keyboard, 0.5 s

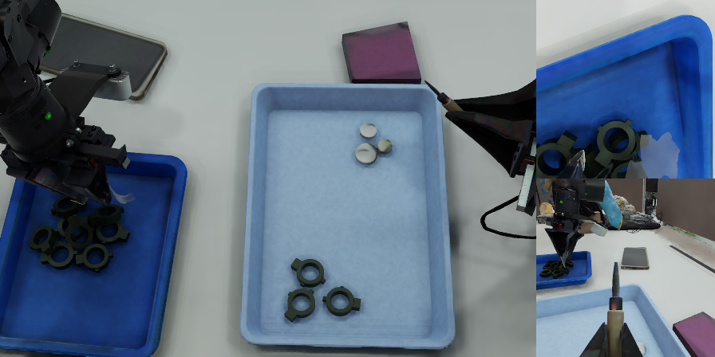R 155 738 449, -95 1 32, 32 3 95, 10. L -204 815 408, 27 94 -18, 88 -32 -35, 34. Camera 860, -3 89 46, 100 3 0

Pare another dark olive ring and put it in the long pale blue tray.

R> x10 L> f11 s1 x1
